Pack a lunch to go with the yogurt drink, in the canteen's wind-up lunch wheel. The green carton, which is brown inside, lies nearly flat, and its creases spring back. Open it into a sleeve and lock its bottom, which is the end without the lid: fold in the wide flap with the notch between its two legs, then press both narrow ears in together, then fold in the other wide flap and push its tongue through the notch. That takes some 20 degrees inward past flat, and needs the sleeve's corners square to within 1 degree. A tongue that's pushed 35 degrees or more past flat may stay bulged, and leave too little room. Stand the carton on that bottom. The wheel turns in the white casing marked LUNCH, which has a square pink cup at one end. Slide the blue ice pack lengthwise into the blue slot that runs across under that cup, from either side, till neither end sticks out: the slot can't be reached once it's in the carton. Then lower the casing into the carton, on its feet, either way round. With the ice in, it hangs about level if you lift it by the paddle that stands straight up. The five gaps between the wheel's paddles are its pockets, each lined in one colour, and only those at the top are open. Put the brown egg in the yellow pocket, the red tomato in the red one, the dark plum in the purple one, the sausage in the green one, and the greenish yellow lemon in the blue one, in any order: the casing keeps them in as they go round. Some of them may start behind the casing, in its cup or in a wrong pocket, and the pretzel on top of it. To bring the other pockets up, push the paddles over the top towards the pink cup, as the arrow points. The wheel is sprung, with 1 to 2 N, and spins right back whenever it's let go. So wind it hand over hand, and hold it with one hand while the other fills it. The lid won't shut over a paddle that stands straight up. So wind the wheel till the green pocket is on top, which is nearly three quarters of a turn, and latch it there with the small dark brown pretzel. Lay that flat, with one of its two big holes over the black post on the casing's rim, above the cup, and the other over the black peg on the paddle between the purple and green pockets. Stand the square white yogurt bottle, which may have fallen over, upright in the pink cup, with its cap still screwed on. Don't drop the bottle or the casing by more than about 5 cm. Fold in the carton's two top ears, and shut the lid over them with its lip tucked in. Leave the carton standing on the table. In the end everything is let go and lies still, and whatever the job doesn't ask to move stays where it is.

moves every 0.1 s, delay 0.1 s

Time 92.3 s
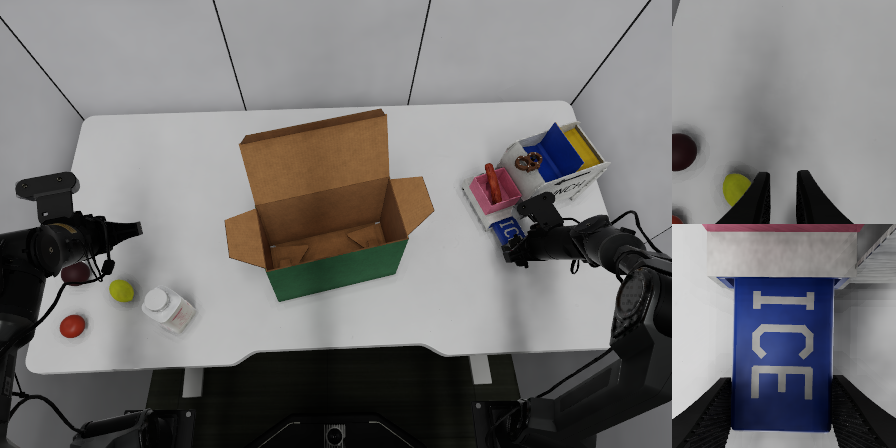C566 R596711331485593535593501536050 L411664318490585551598499519012

hold
hold
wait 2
R498500507501499499490
R496500511
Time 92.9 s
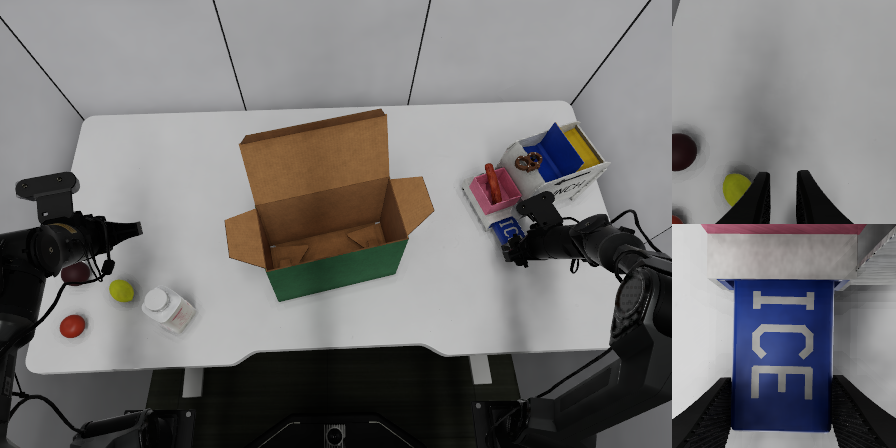C566 R596711331485593535593501536050 L411664318490585551598499519012

R495500512502500500490
R497500508
R498501507
R498501508
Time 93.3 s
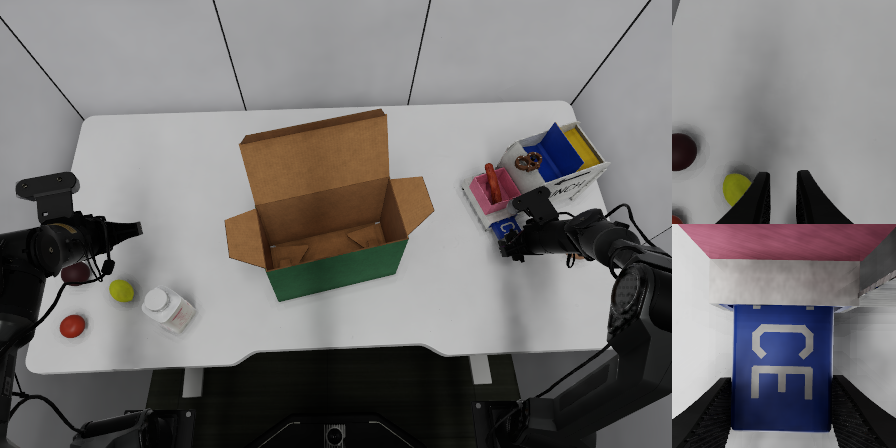C566 R595711334485592536593501537050 L411664318490585551598499519012

R497501510
R496501510501501501490
R497501509
R498501505
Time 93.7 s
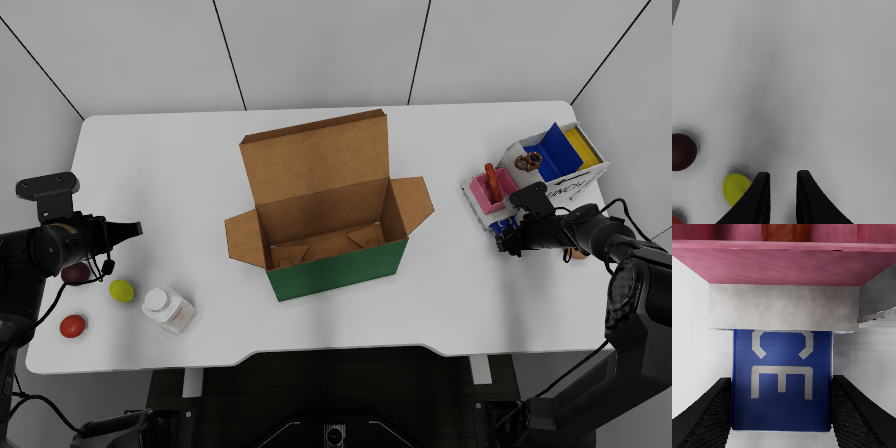C566 R594711337485592536593501537050 L411664318490585551598499519012

R499501503
hold
hold
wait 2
R499501500501500500516
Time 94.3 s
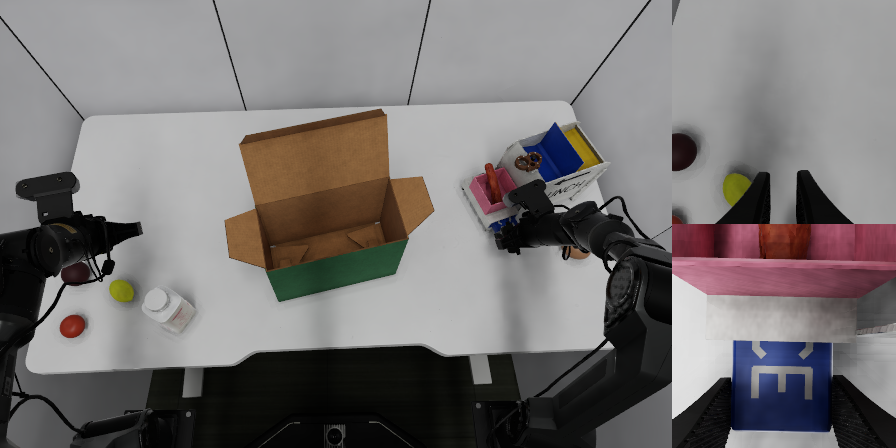C566 R593711338485592537593501537050 L411664318490585551598499519012

R499501500501500500516
R500501500500500500511
hold
R500501498
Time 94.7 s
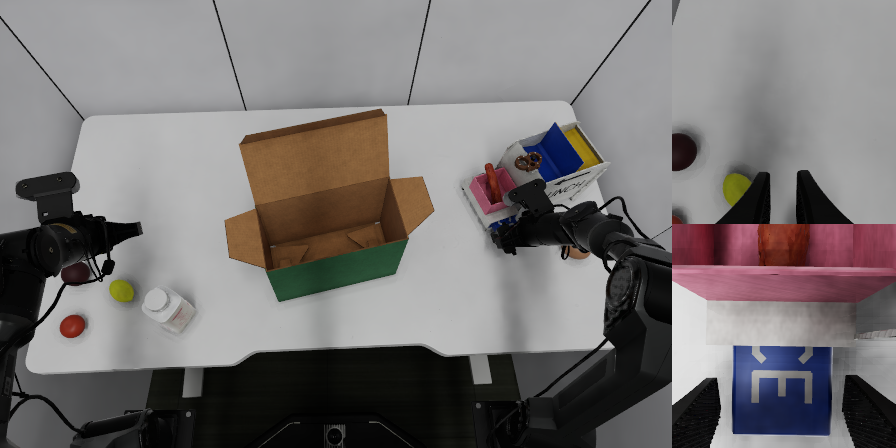C566 R593711338484592537593501536065 L411664318490585551598499519012

hold
R503500490
R507500481
R509499473
R511498470
R509499476504506503500
R506501482507512508500
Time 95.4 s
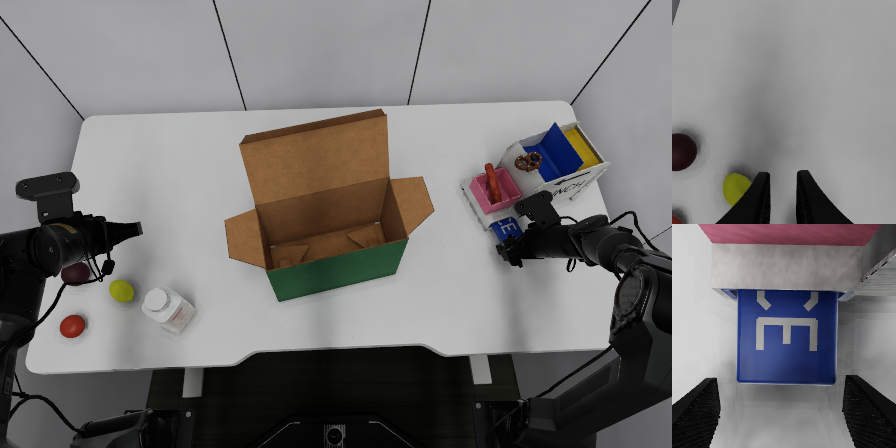C566 R596711330483591537593502536065 L411664318490585551598499519012

R504502487510516511500
R504501490511517511500
R503499493508511507460
R502498496504506503460
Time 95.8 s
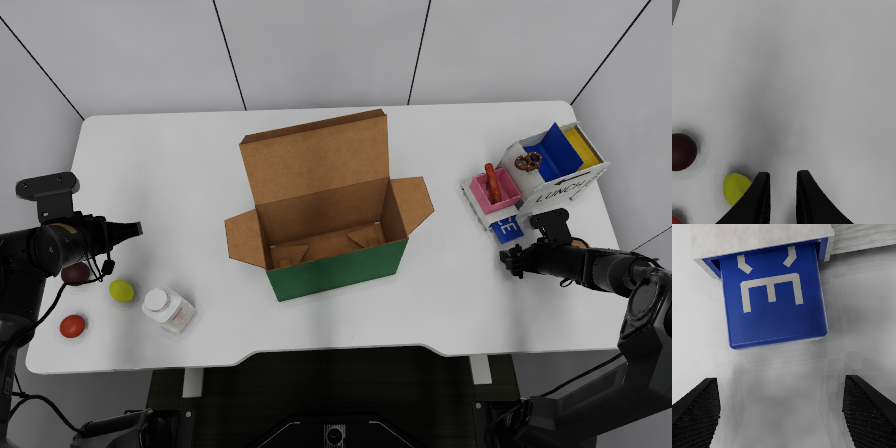C566 R597713327482585549598510519051 L411664318490585551598499519012

R500497497502501501465
R498498496501500501484
R498498496501500501495
R497498495
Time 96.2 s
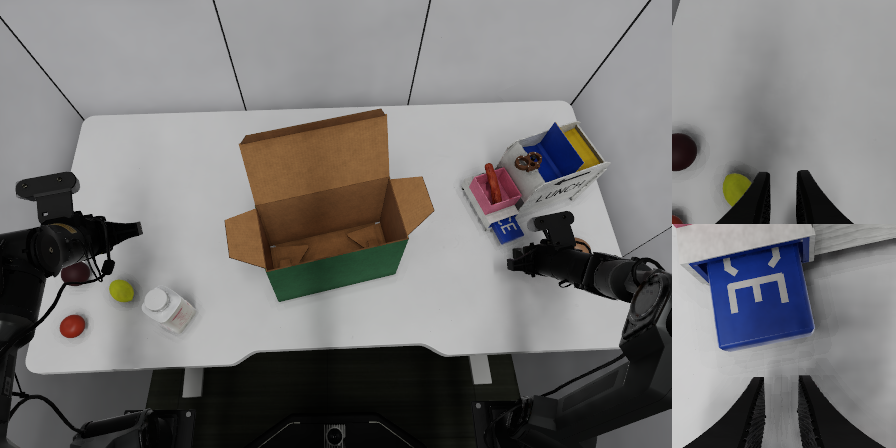C566 R598713327482584551598510518016 L411664318490585551598499519012

R498498495
R498498496
R498498496
R497498496
R494498505501498500500
R491498514502496499500
R489498522503495499500
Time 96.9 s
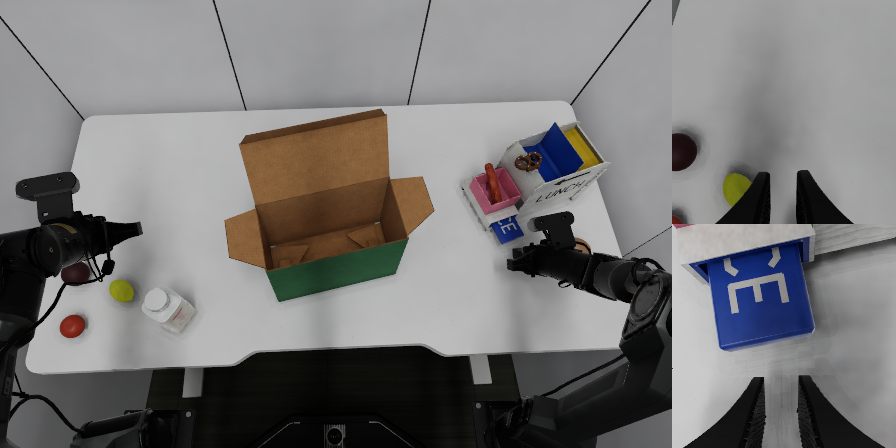C566 R597712329482584551598510519016 L411664318490585551598499519012

R490499526503495498500
R491500525502496498500
R491499525502496498500
R492499521502496498500
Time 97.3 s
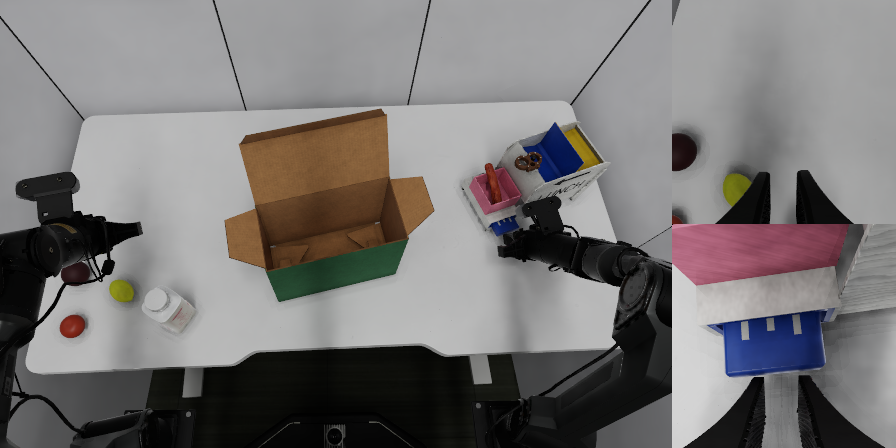C566 R593712338481583553597507524016 L411664318490585551598499519012

R493500518502496498500
R495500514501496498500
R495500513501496498500
R497500508501497498500
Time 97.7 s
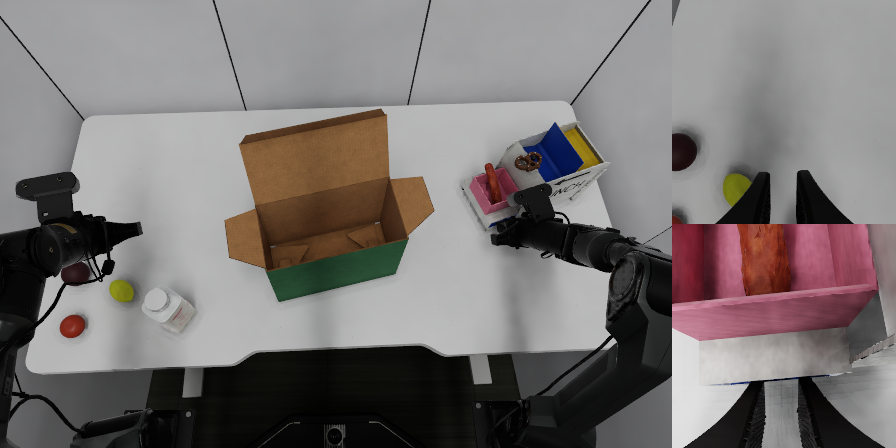C566 R591712343480582554596505528016 L411664318490585551598499519012

R498500503
R504485489501497498519
R509472477502496498519
R511462466503495497510
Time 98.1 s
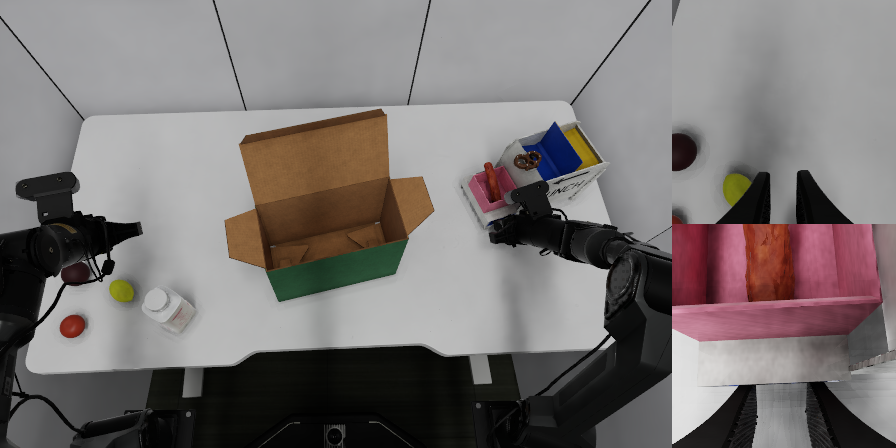C566 R592709342481582554595502530034 L411664318490585551598499519012

R511460460502494498500
R505474470501495499500
R500488482499496500500
R497498490
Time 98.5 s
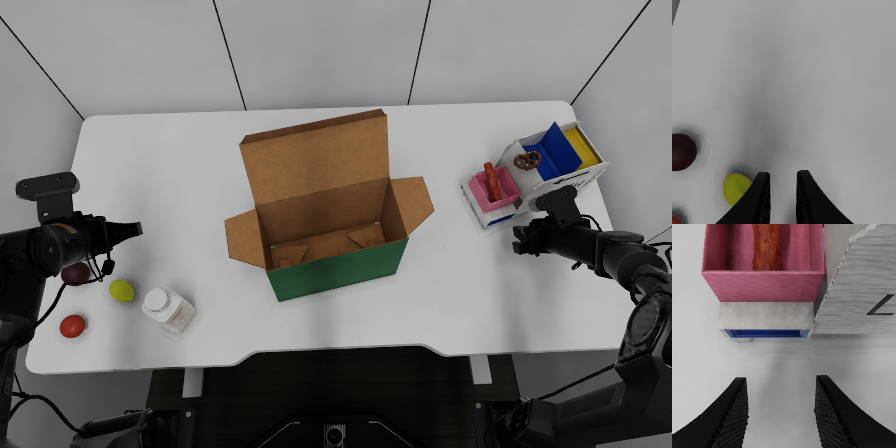C566 R597698335481581556594499534035 L411664318490585551598499519012

R496500492
R496500494
R496499494
R496499494
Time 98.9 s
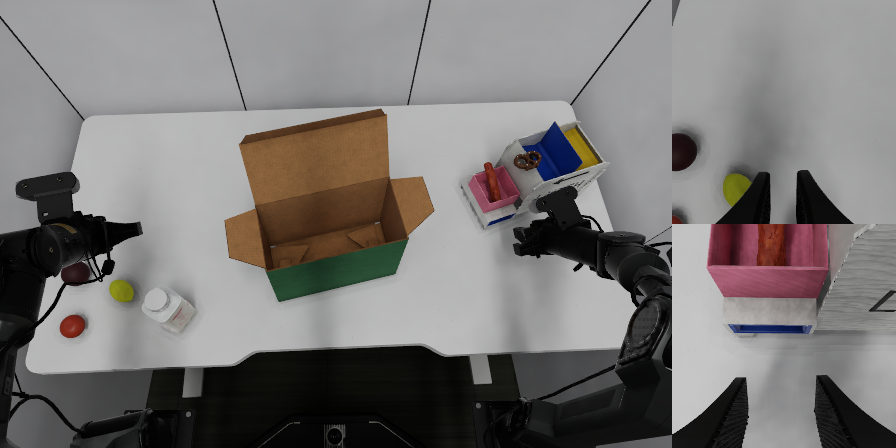C566 R596699334481581556594499534035 L411664318490585551598499519012

R497499494
R497500494
R496500494
R496500494
R496500494
R497500494
R497500494
R497500495
R497499496
R497499496
R498499496
R498500496
R498500496
R498500496
R498500496
R497500496
R498500496
R498500496
R489480503501503496491
R481460510501505492491
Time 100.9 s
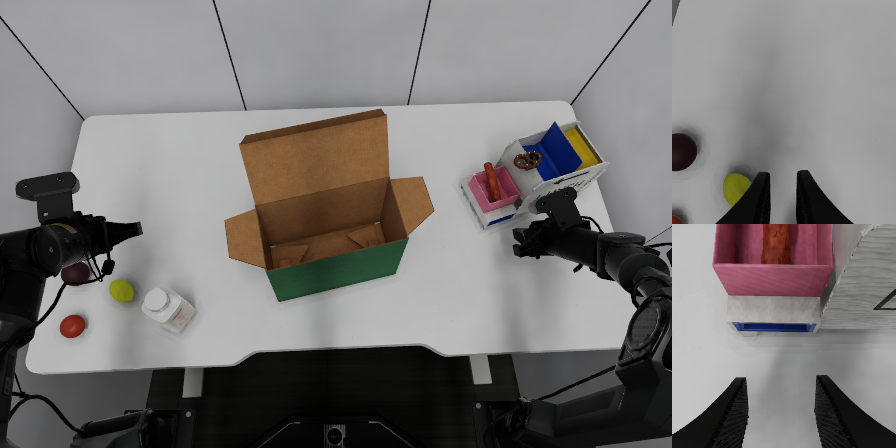C566 R595697334481581555594499534031 L411664318490585551598499519012

R477449518502508489495
R487461516502507491500
R489462520503508490500
R494473515503506492500
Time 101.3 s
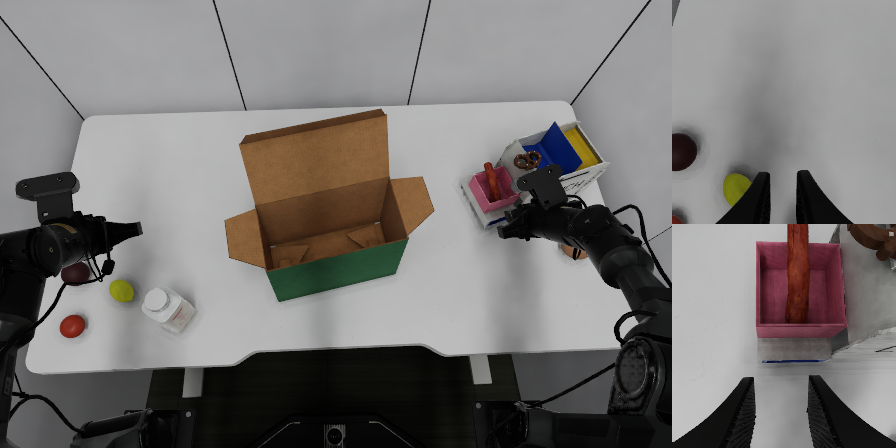C566 R587685338492583555595490529027 L411664318490585551598499519012

R494485524503506491500
R493498532503505491500
R492504538503506491500
R496503529503504493500
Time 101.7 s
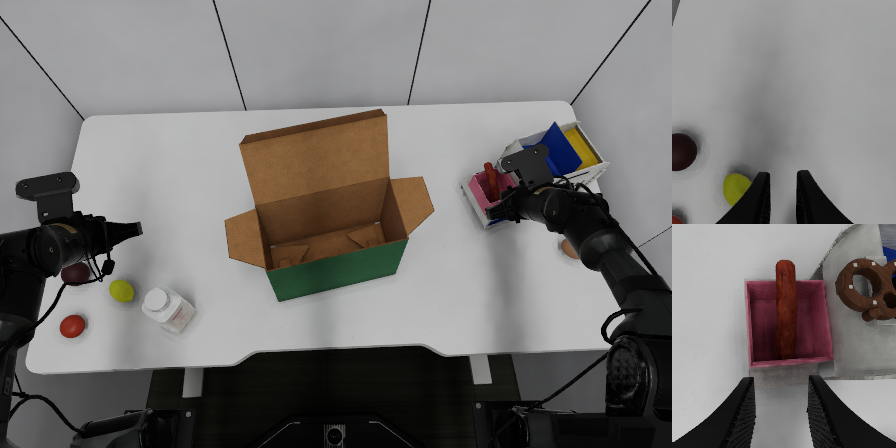C566 R584683346504583556595480523027 L411664318490585551598499519012

R498505525504503494500
R499506522504502495500
R497508522503502496500
R497506520503502496500
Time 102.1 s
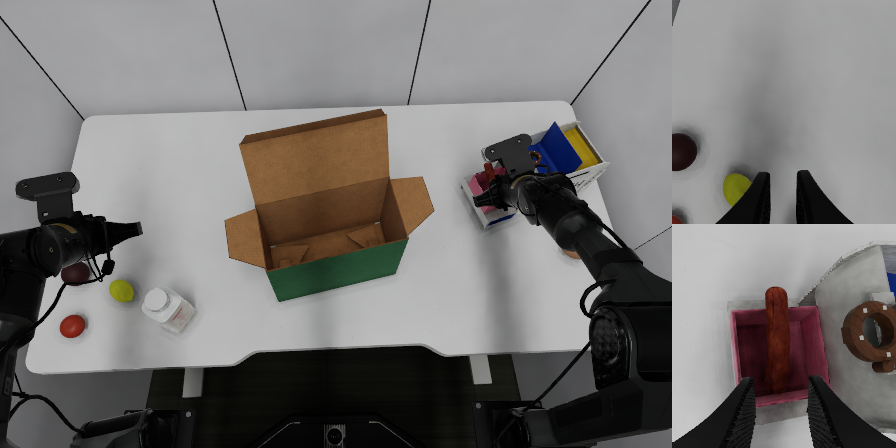C566 R584686352511582557595474518027 L411664318490585551598499519012

R497504518503501497500
R498502515503501497500
R498502513503500498500
R498502512502500498500
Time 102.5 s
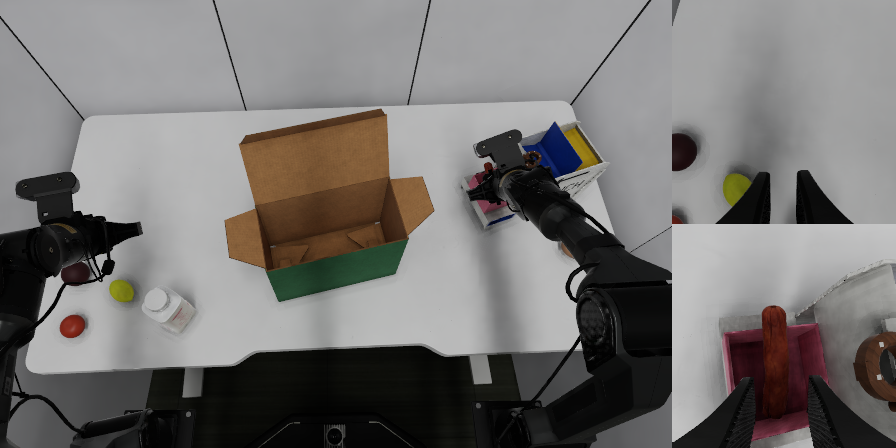C566 R584688356516581557594471516027 L411664318490585551598499519012

R498502512502500498500
R497502512502500498500
R498501508
R499500505
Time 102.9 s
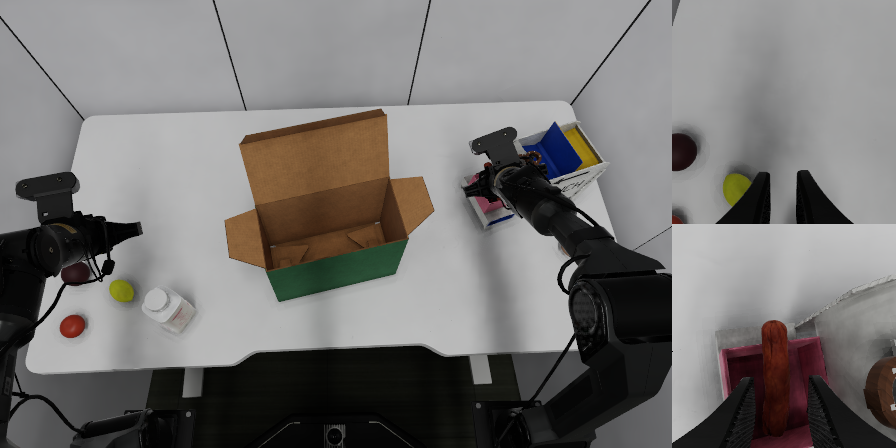C566 R583690359517580558594469514027 L411664318490585551598499519012

R499499504
R499498504
R499498503
R499498503
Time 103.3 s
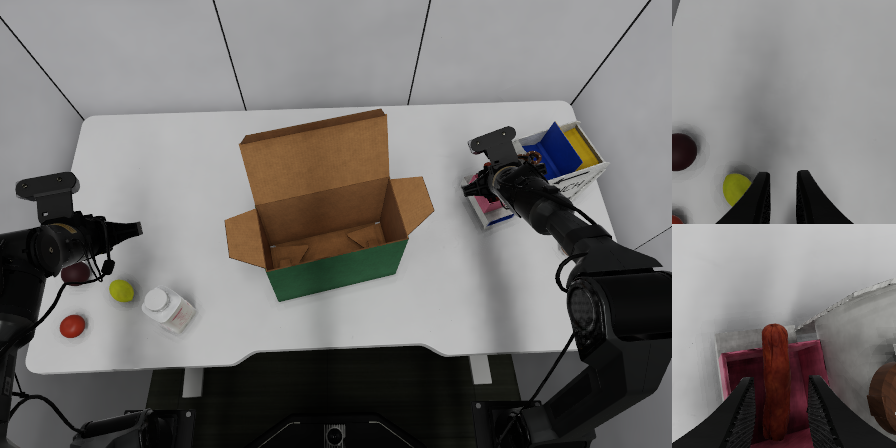C566 R583690359518579558594469514027 L411664318490585551598499519012

R499499503
R500498503
R499498503
R499498503
R499498503
R499498503
R500499503
R500499503
R500499502
R500499502
R500499502
R500499502
R500499502
R500499502
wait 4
R501509503
R504519505
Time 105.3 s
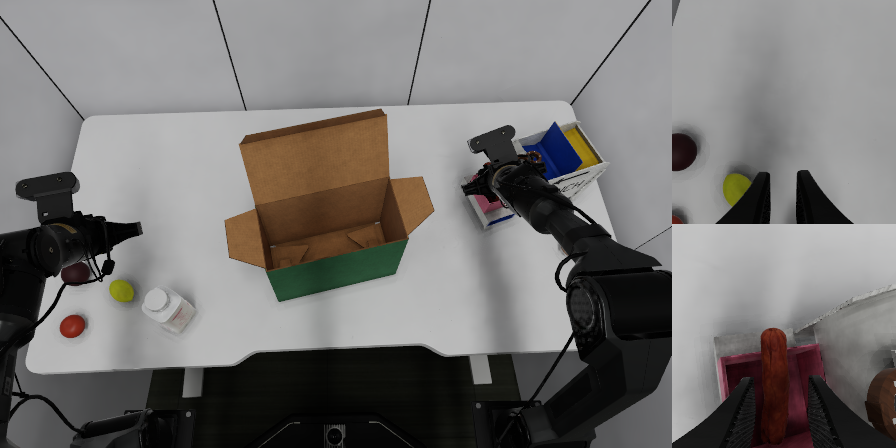C566 R583690360518579559594468515027 L411664318490585551598499519012

R505522505
R505522503
R506520501
R506519499
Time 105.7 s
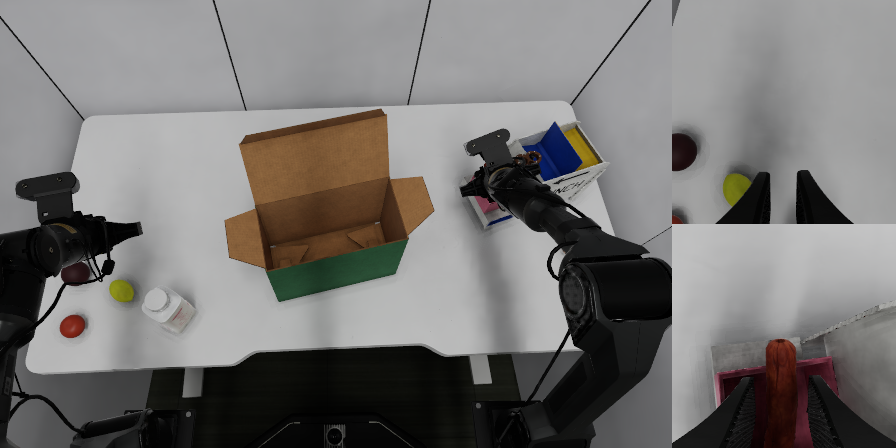C566 R583696363517578560593468516027 L411664318490585551598499519012

R505514497
R504510495
R504510493498501500483
R504511493497501500483
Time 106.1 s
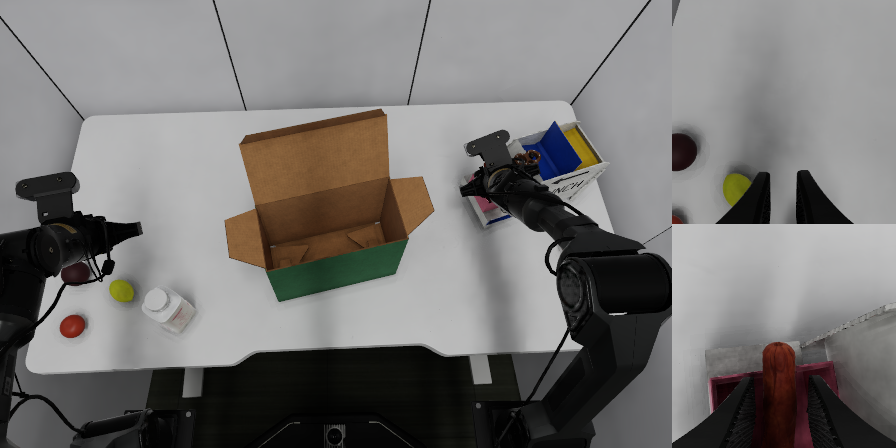C566 R584697364517577561593468516018 L411664318490585551598499519012

R503509493497501500492
R503508494497501500493
R503508494498502501493
R504508494498502501493
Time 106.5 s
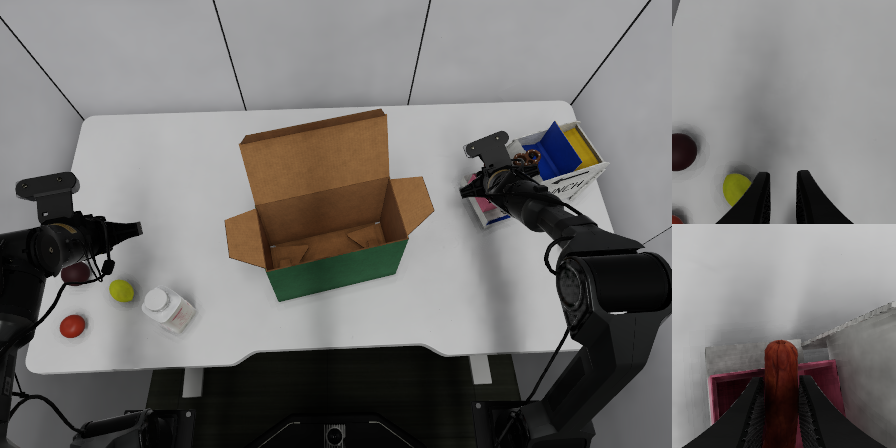C566 R584697364517577561593467516017 L411664318490585551598499519012

R503508494498502501490
R503508493498502501490
R500495491497502501504
R497481489497502501500
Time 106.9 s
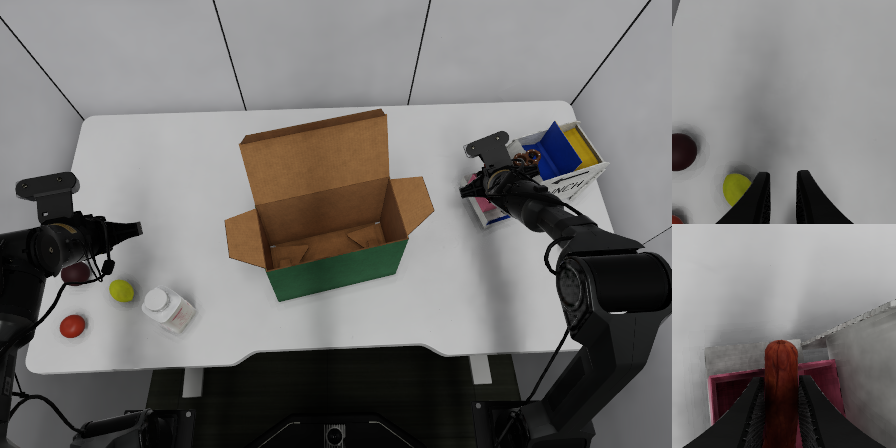C566 R584697364517578561593467516017 L411664318490585551598499519012

R497471481495502501490
R499463475494503502490
R502472463490504503504
R504483455486504505500
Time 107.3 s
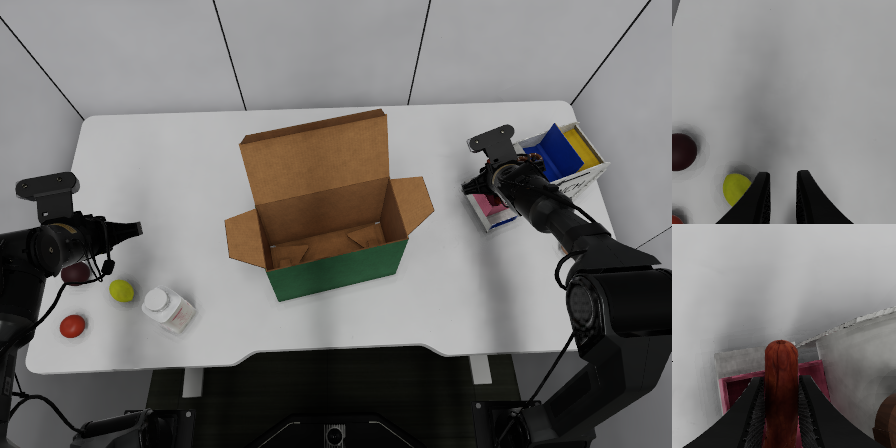C566 R583687358516580557594470516017 L411664318490585551598499519012

R505492451485504505500
R502502449484503506500
R500509448484504506490
R498512449484504507490
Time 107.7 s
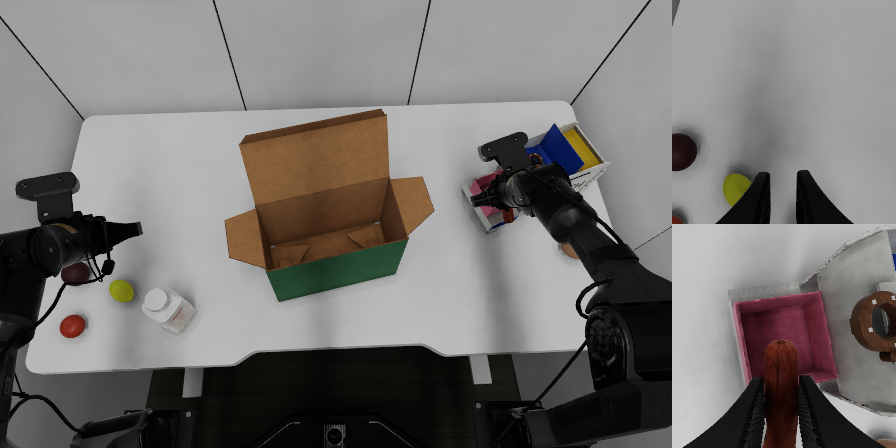C566 R583685344513589544596477518017 L411664318490585551598499519012

R492520456484504507504
R487527462484504507500
R483531467485504507490
R481537470484504507490
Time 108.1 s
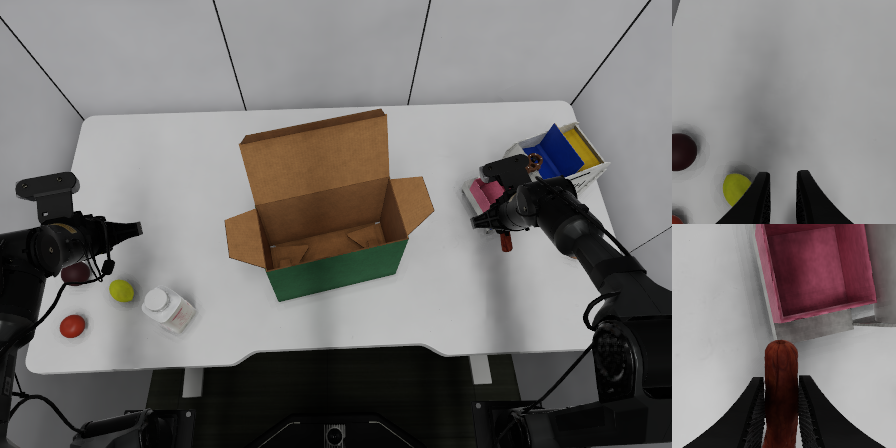C566 R581691333509595530597485517017 L411664318490585551598499519012

R478541473484504507504
R478540475484504507500
R484528480488503505490
R490526484490503504490
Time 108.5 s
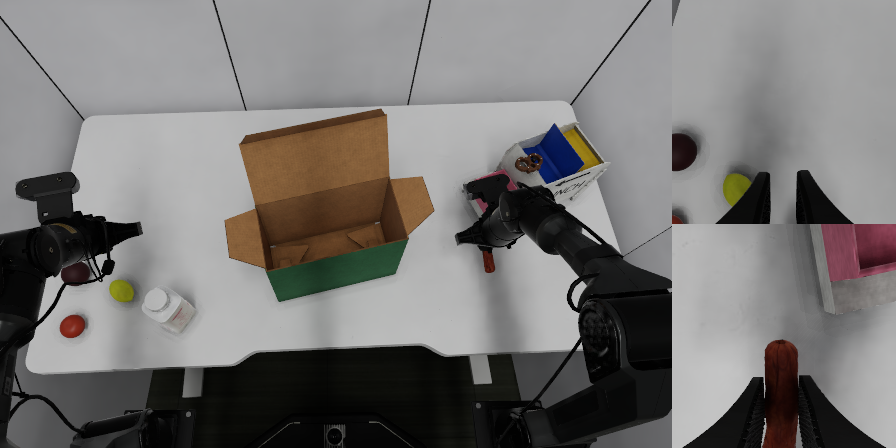C566 R575702328504599516598494516017 L411664318490585551598499519012

R493525487490503504504
R494526488490503504500
R495522490492503503500
R496516494494502503490
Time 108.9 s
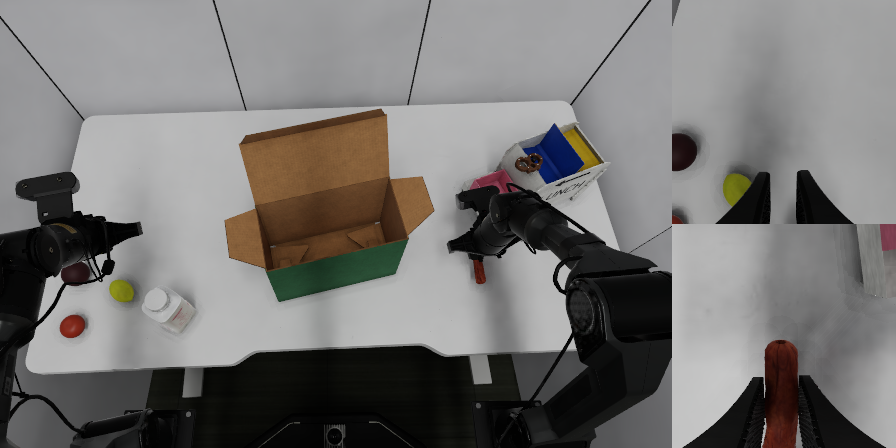C566 R573710325502600507599497515017 L411664318490585551598499519012

R497512496496502503490
R498510498498501502504
R498510499
R499510499499501501490
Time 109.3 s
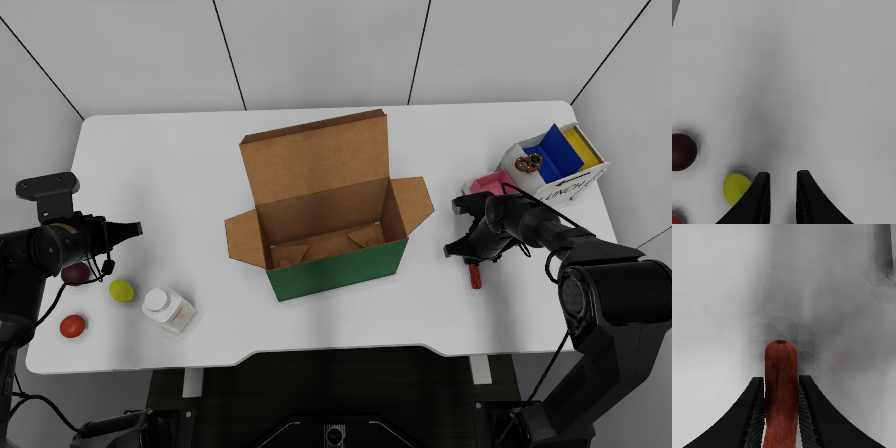C566 R573713325501600504599499515017 L411664318490585551598499519012

R499510498
R499508497499502501504
R499505497
R500503496499502501490
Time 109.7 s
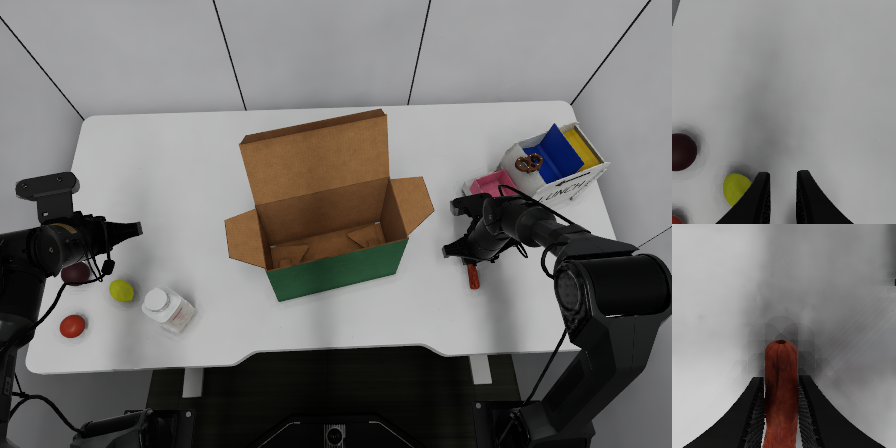C566 R572716325500600504599499515017 L411664318490585551598499519012

R500503495
R499503495498502501504
R499503495
R500502495498502501490
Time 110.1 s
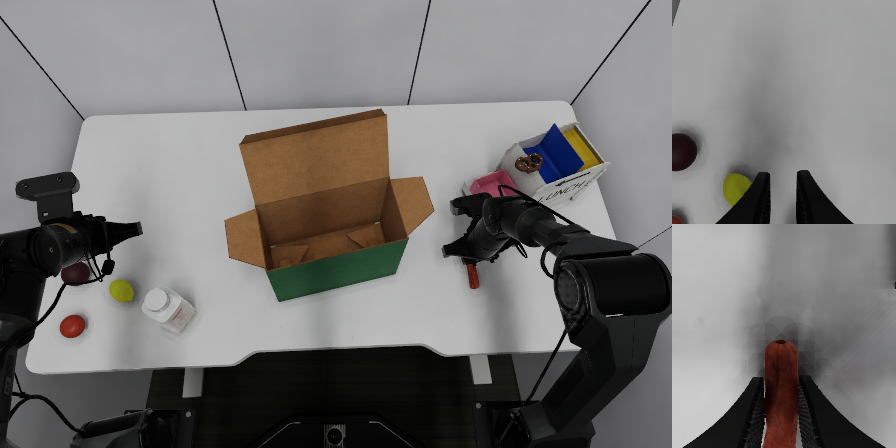C566 R572716325500600504599499515017 L411664318490585551598499519012

R500502495
R499502495499501501504
R500502495
R500502495499502501490
